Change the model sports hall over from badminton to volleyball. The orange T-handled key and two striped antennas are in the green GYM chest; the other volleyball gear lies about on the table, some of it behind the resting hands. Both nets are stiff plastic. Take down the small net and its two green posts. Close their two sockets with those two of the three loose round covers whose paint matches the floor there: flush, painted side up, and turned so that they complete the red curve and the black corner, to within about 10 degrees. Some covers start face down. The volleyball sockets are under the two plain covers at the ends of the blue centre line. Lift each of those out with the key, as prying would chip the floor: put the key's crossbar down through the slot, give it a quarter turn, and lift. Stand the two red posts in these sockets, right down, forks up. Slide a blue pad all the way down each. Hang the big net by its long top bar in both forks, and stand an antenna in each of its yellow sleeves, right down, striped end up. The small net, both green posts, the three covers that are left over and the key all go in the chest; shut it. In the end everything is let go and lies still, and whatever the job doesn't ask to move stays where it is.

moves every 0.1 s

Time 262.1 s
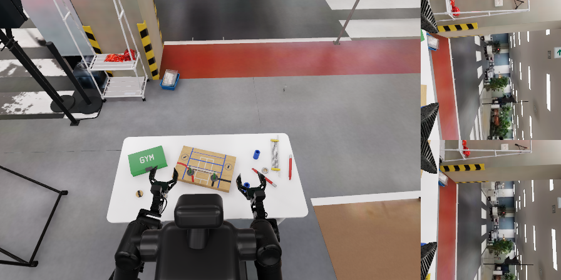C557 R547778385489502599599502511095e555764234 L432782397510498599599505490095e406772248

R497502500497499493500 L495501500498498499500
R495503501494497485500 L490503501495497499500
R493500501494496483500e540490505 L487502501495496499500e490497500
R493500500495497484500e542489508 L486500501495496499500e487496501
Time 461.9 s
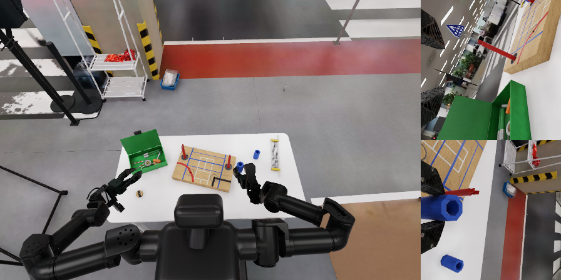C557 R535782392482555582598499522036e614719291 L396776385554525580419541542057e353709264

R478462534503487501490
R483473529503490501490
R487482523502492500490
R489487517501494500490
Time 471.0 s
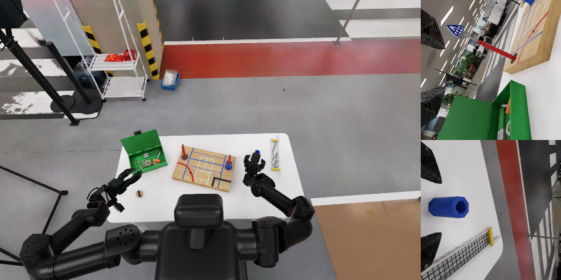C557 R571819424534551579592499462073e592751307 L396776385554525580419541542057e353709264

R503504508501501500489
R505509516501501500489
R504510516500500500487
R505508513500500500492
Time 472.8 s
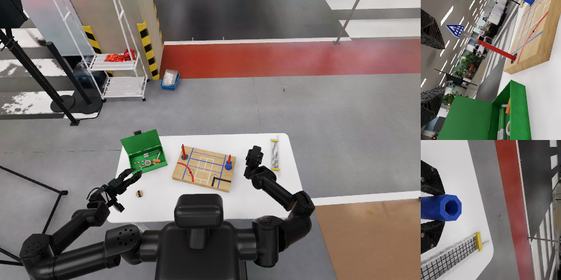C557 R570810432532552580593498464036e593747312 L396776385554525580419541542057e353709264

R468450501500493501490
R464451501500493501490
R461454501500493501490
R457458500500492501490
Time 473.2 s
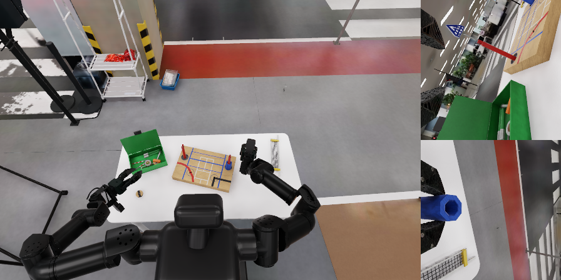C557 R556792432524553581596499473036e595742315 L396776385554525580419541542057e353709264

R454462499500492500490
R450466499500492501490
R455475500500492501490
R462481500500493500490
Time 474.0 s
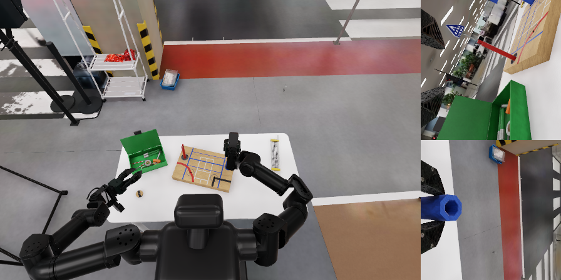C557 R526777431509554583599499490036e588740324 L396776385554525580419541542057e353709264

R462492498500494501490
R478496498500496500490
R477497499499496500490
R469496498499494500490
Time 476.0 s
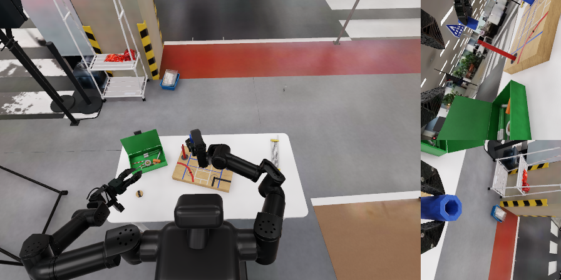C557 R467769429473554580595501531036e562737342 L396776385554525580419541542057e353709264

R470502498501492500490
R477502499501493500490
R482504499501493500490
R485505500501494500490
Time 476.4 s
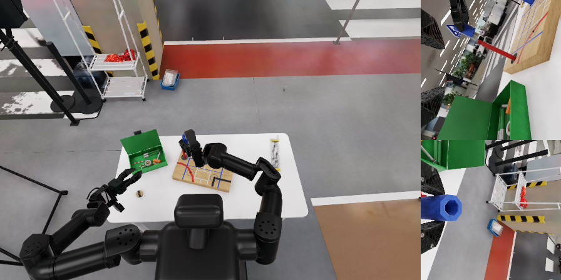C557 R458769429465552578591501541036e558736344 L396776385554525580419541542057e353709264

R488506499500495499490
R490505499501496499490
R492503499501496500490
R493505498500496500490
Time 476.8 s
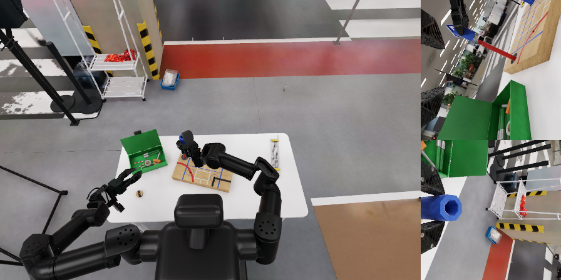C557 R454770429460551576588500547036e556736345 L396776385554525580419541542057e353709264

R494504500
R493504500500497500490
R492503499501496500490e500494503
R497502501e501494502
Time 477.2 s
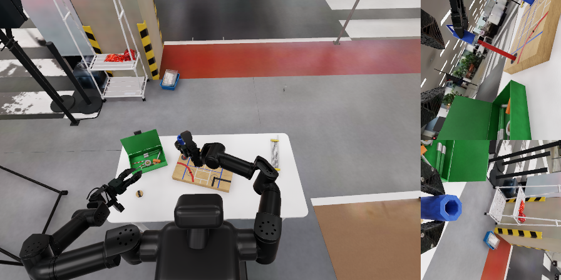C557 R451771429457550575586500550036e556735345 L396776385554525580419541542057e353709264

R500502500
hold
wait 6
R501505499
R502508499
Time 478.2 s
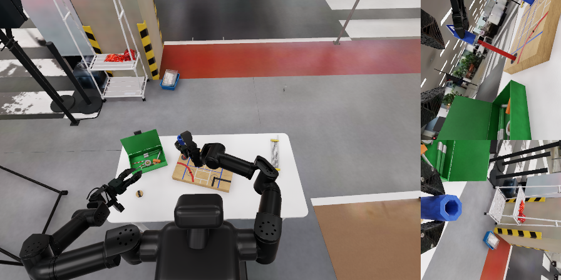C557 R451772429457550575586499550036e556734345 L396776385554525580419541542057e353709264

R502509498
R500506498
R500504499
R500504499
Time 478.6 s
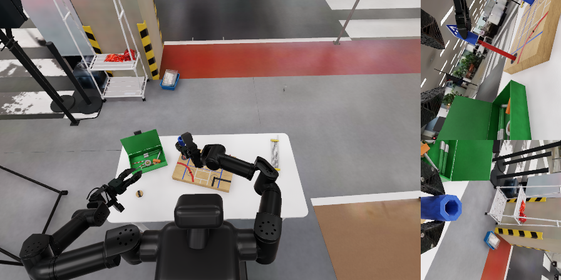C557 R451774428457551575586499551036e556735345 L396776385554525580419541542057e353709264

R500505499
R500505499
R500506500
R500507500
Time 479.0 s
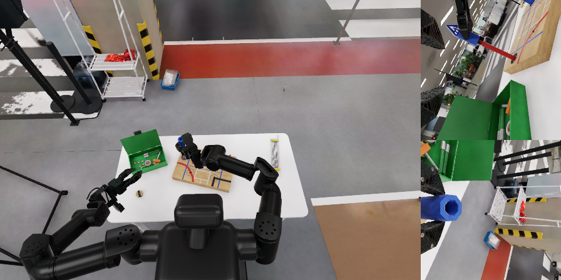C557 R451776428457550575586499551036e556736344 L396776385554525580419541542057e353709264

R500508500
R499506499
R500503499
hold
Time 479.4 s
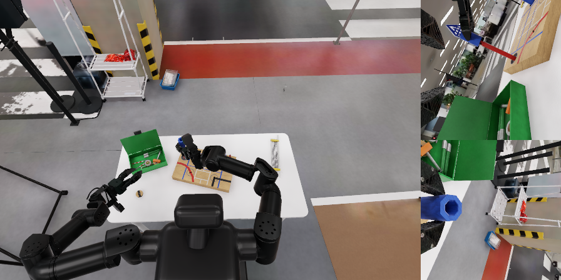C557 R451777428457551575586499551036e556737344 L396776385554525580419541542057e353709264

hold
R500508500
R500516500
R500522499
R499522499
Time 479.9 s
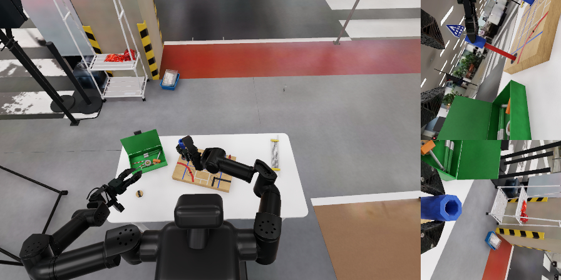C557 R451783429457550575586499551036e556739343 L396776385554525580419541542057e353709264

R500524499
R500526499
R501529498
R500529498
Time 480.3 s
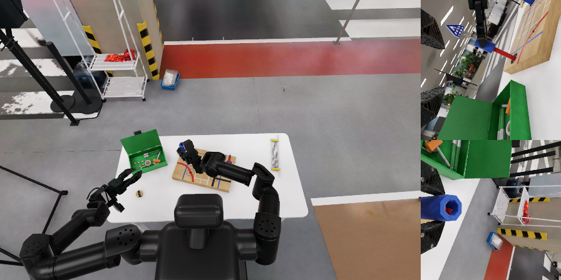C557 R451792429456550575586499551036e554743341 L396776385554525580419541542057e353709264

R501529499
R500529499
R501529499
R501529498
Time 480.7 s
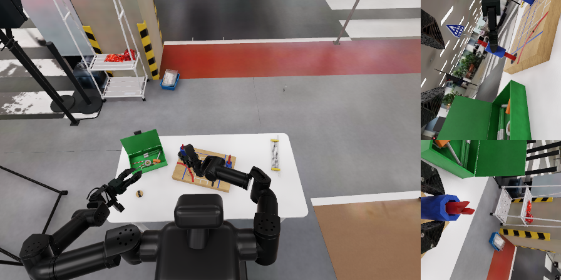C557 R451803429456550575586499551036e552747339 L396776385554525580419541542057e353709264

R501528498
R500528498
R500524499
R501521499
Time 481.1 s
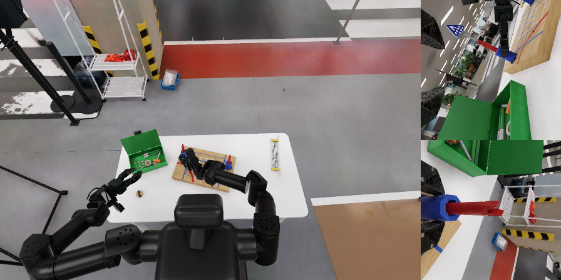C557 R451813428456550575586499551036e549750337 L396776385554525580419541542057e353709264

R501512500499501500519
R501506499499501500519
R500501499500500500517
R500500500500500500508
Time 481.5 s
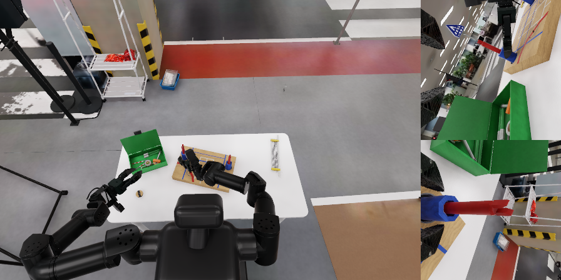C557 R451815428457551575586500550052e548751337 L396776385554525580419541542057e353709264

hold
hold
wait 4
R507492488
R514484475
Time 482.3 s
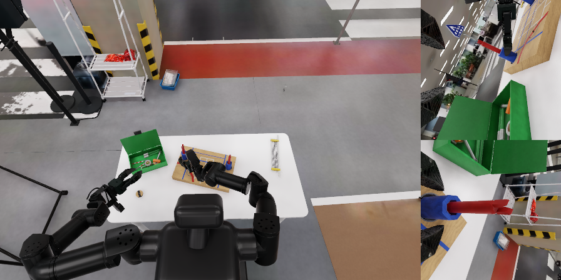C557 R454813425458551575587499550053e552750336 L396776385554525580419541542057e353709264

R520476476
R523471481499500501500
R532463494498502500500
R537458502498503500500
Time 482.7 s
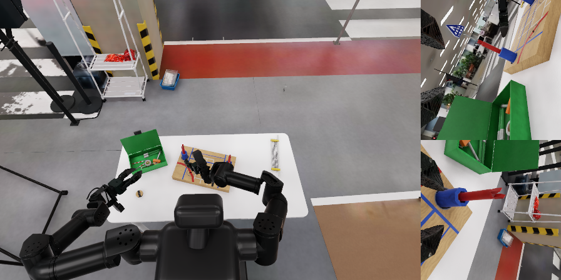C557 R466802419459554574588501548053e567746334 L396776385554525580419541542057e353709264

R542458507499504500506
R545464505499503500506
R540472504499503500507
R535478505
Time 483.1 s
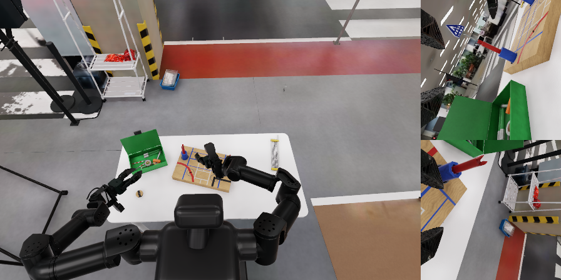C557 R483790420463556574590502544059e581738332 L396776385554525580419541542057e353709264

R532482503499502500500
R521488502
R521488503500502500500
R528490501
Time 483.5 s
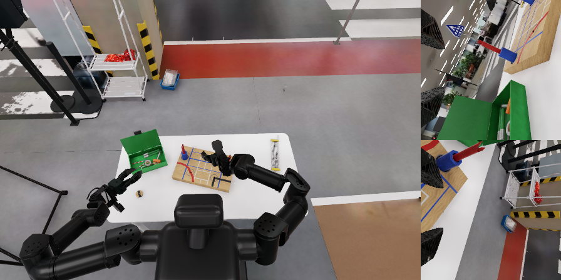C557 R494785420465557574591503541061e588734329 L396776385554525580419541542057e353709264

R536486504499502500500
R522490502
R522491503500502499505
R528493501499502499505
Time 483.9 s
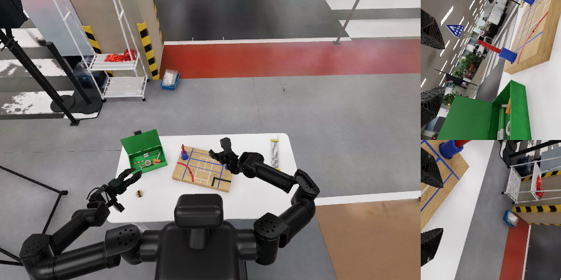C557 R505782421467559574592503539063e594730324 L396776385554525580419541542057e353709264

R536490504499503500500
R522492503
R523494502499502500500
R529495501
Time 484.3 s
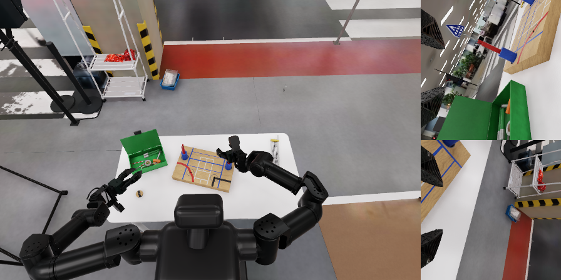C557 R517780421469560574593504536065e600726320 L396776385554525580419541542057e353709264

R538493504499503499500
R524495503
R523495503500502500506
R531497503499503500506
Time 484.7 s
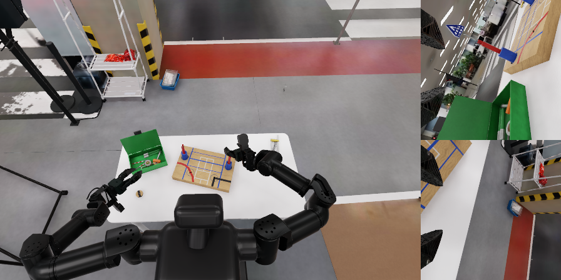C557 R528779422472562574594504533067e604722315 L396776385554525580419541542057e353709264

R538498504498504499505
R524498503
R525498503500502500500
R531500503499503500500
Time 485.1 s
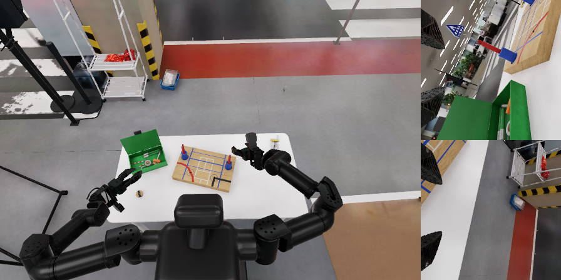C557 R540779423474563573595504530070e607719311 L396776385554525580419541542057e353709264

R540502504498504499500
R525501502
R526501504500503500506
R531503504499503500506
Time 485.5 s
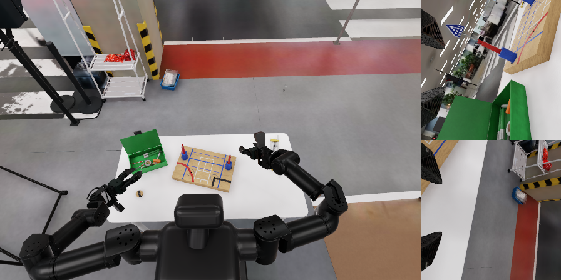C557 R551780423477565573596504527073e609717307 L396776385554525580419541542057e353709264

R539506504498504499505
R526503502499503499500
R525504502499503499500
R530508503498503500500
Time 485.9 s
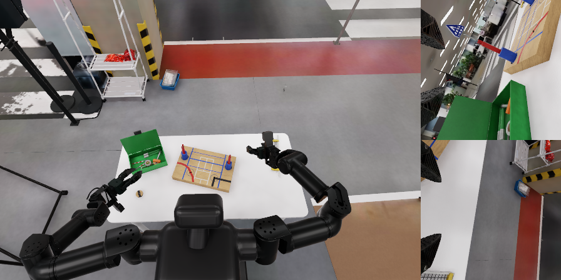C557 R563781424480566572597504523076e611715304 L396776385554525580419541542057e353709264

R539511503498504499500
R526509501499503499500
R524510501498503500507
R529513502498503500507
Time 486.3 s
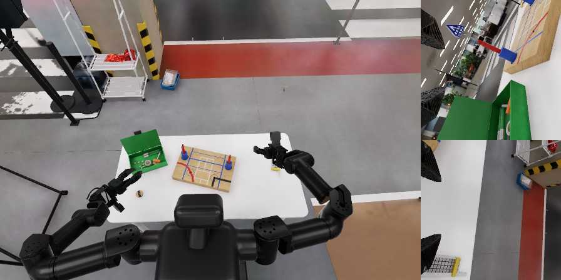C557 R574785425483568572598504519079e611715303 L396776385554525580419541542057e353709264

R537516503498505499505
R524512501498503499500
R522513501498503499500
R526518503498504500500
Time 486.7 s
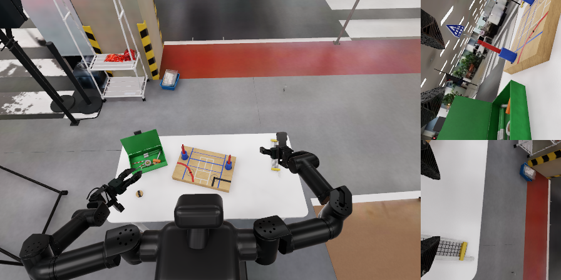C557 R585790426488569571599504514082e611715303 L396776385554525580419541542057e353709264

R532522503498505499500
R521515501498503499500
R518517501498503500506
R522523503498504500506
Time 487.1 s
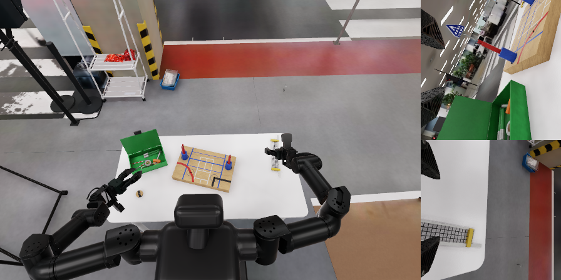C557 R595797427491571570600504509084e610717305 L396776385554525580419541542057e353709264

R527530502497505499505
R517520501498503499500
R513521501498504499500
R515528504498505499500
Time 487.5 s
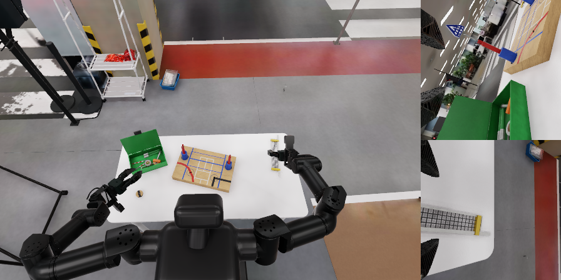C557 R602806429496573568600503503087e608721308 L396776385554525580419541542057e353709264

R516533502497505499500
R512524500498504499500e494505510
R507519501499505499500
R506517502498505499500
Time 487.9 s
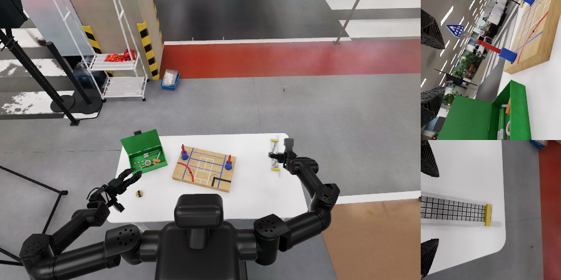C557 R606816429502575566600502496087e605724312 L396776385554525580419541542057e353709264

R503516502498504499500
R504514500498504499500
R502512499499503500500
R503509500499503499500
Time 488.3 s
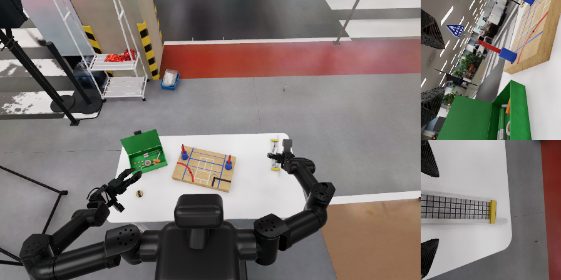C557 R607820430506576565600501491087e603727315 L396776385554525580419541542057e353709264

R503509500
R501508500499502500500
R503509499
R502508500499502499500
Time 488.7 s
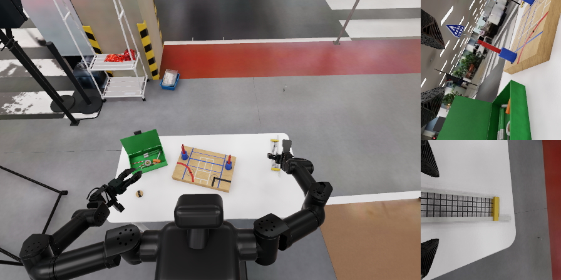C557 R607823430508577564599500488087e601728316 L396776385554525580419541542057e353709264

R501505500
R500502499
R502501499
R502501499
R501501499
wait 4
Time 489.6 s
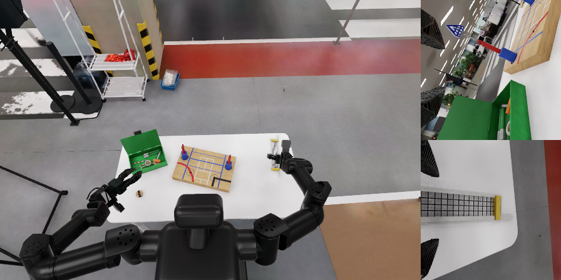C557 R607824430509577563599499487087e600729317 L396776385554525580419541542057e353709264

R500510506500499501488
R500519512500499501488
R501519512500500500488
R503514510500500499493
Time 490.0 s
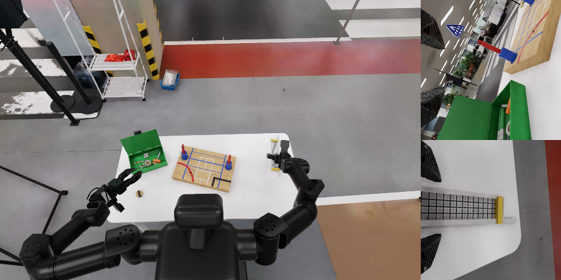C557 R607831434507577563599500488076e595733322 L396776385554525580419541542057e353709264

R503508507
R501504505
R501501503501500500460
R501500502500500500460
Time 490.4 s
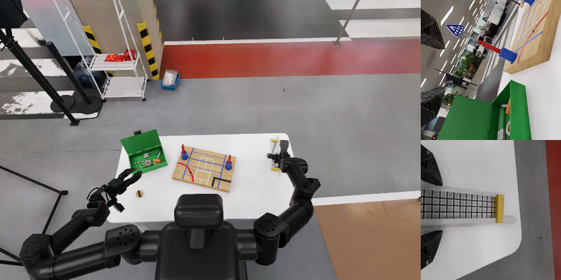C557 R608832436508577563599500488062e592734324 L396776385554525580419541542057e353709264

R500500501500500500460
R500501499500500500460
R500501499500499500460
R500501499500499500460
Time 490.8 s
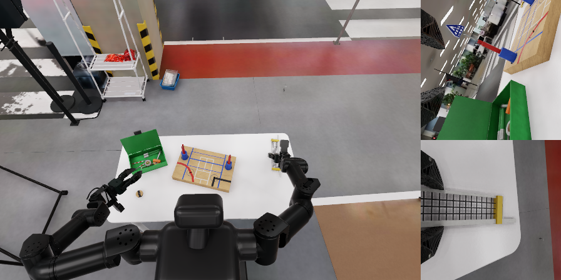C557 R608832436507577564599500488056e592734324 L396776385554525580419541542057e353709264

hold
hold
R500484499
R499466499
R491450504504494498490
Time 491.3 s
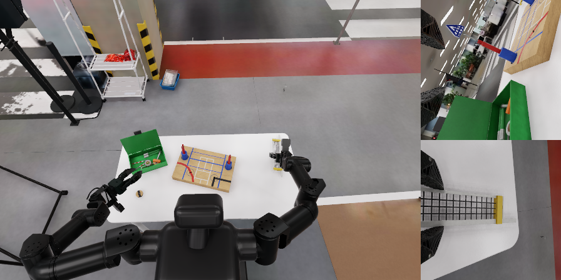C557 R608825434508577563599498490056e597730321 L396776385554525580419541542057e353709264

R481444505507488496490
R475447500507484494490
R472447499508483493490
R468449497509483492490
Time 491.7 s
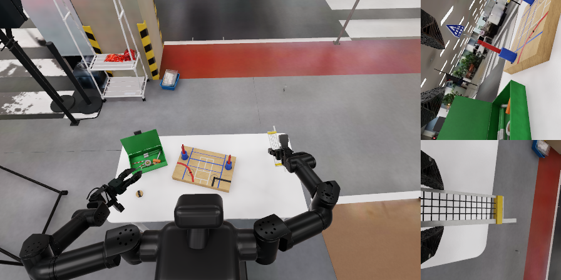C557 R600804433501570571599488510056e606720312 L396776385554525580419541542057e353709264

R466451496509483492490
R462453496509484492490
R461454495509484491490
R458457493510484491490
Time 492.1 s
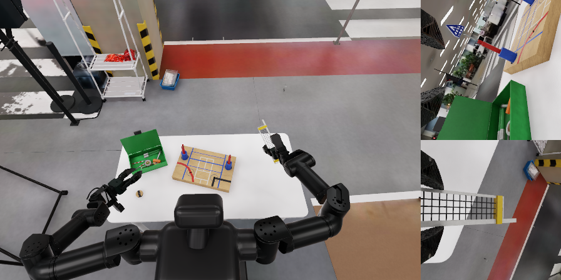C557 R586787431493561579591471530056e611714304 L396776385554525580419541542057e353709264

R457460492510485491490
R454464491511486490490
R452465491511486490490
R456474491509488492490
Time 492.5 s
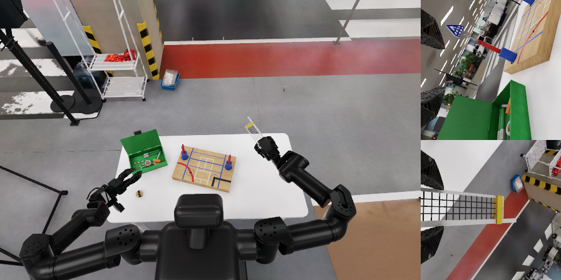C557 R568773428486551585578453541056e613711300 L396776385554525580419541542057e353709264

R463479493508490493490
R466483492507491493490
R465483492508492493490
R463485492508492493490
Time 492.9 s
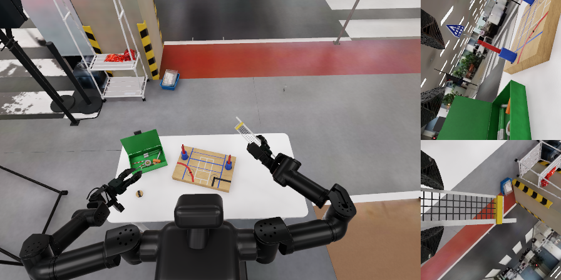C557 R555767425481544588567440544056e612711301 L396776385554525580419541542057e353709264

R461488492508491493490
R461489492508492493490
R462491491508492493490
R461491491508492493490
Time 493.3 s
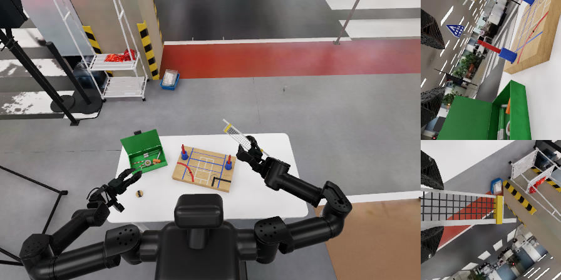C557 R540764422476536590554428543056e611713304 L396776385554525580419541542057e353709264

R462494491508493493490
R460495491509492493490
R461497490509493492490
R462501490508494492490
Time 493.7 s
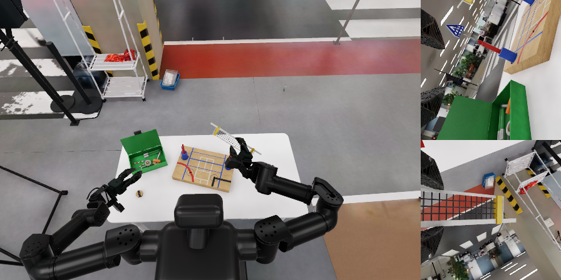C557 R526762419472527592540416537056e607717311 L396776385554525580419541542057e353709264

R460501490508493493490
R463502490508493493490
R464506490509494492490
R463509490509495492490
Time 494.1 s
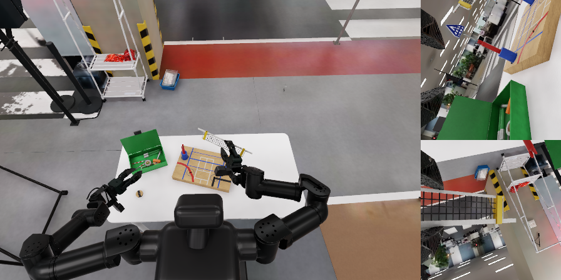C557 R511763416467518593527408528056e601722319 L396776385554525580419541542057e353709264

R464512489508495493490
R467514491508495492490
R470520492509496492490
R469521492509496492490
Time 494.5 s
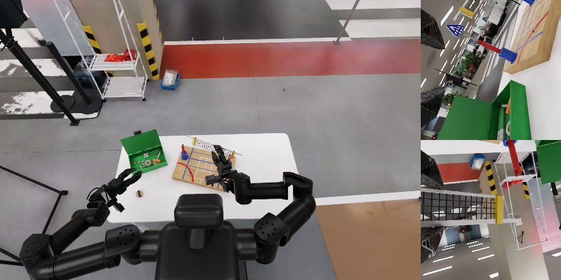C557 R498769412463510592515402516056e592729327 L396776385554525580419541542057e353709264

R482516495504497495490
R484515496505497495490
R480519497509498493490
R476526494508497493490
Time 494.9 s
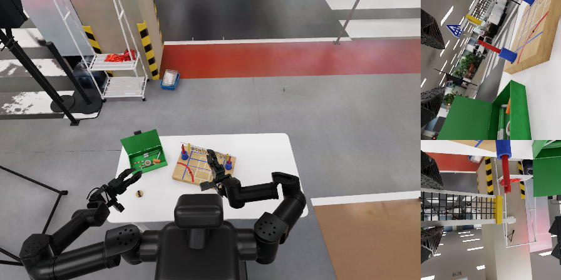C557 R489776411460504591505400506056e584734332 L396776385554525580419541542057e353709264

R485518497505498495490
R494514506503499497490
R496511512503499498490
R498511512503500498490
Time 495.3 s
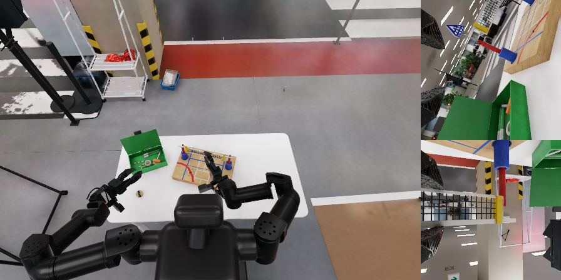C557 R486783413458501591501400502056e578738334 L396776385554525580419541542057e353709264

R499506511
R501504510
R502501509
R501500508
